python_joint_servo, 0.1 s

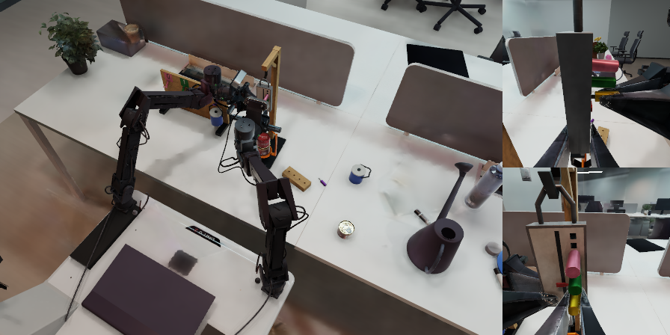R joints 46 93 63 31 38 -2, 426 -32 301, 99 13 -2, 13 -99 1, 10. L joints -16 114 86 26 66 3, 455 7 283, 12 -99 -1, -99 -13 1, 18. Camera -399 -448 1189, 53 30 -80, 49 -87 0
right.servo_j([0.810, 1.631, 1.106, 0.546, 0.670, -0.029])
right.gripper.move(0.010)
left.servo_j([-0.280, 1.988, 1.507, 0.452, 1.153, 0.060])
left.gripper.move(0.018)

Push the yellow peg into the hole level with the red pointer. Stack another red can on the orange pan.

right.servo_j([0.798, 1.652, 1.135, 0.531, 0.656, -0.026])
right.gripper.move(0.000)
left.servo_j([-0.280, 1.986, 1.504, 0.455, 1.159, 0.048])
left.gripper.move(0.000)
